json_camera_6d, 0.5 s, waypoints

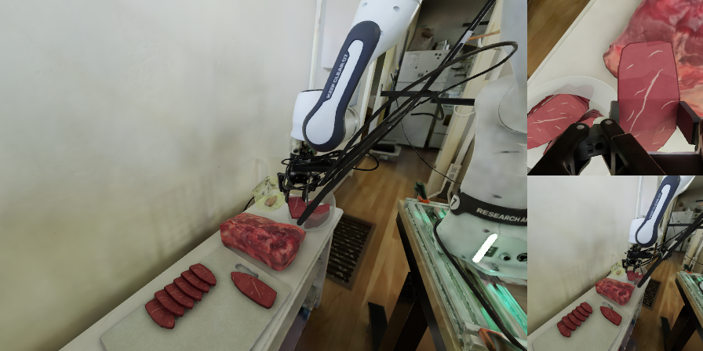R 107 80 720, -7 90 43, -99 0 -17, 56. Camera 523, 1 -91 -41
{"arm": {"position": [0.107, 0.080, 0.720], "rotation": [0.150, 0.435, -0.888, -0.986, 0.001, -0.166], "gripper": 0.056}}

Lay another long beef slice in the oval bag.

{"arm": {"position": [0.182, 0.039, 0.823], "rotation": [-0.626, 0.318, -0.712, -0.772, -0.379, 0.510], "gripper": 0.042}}
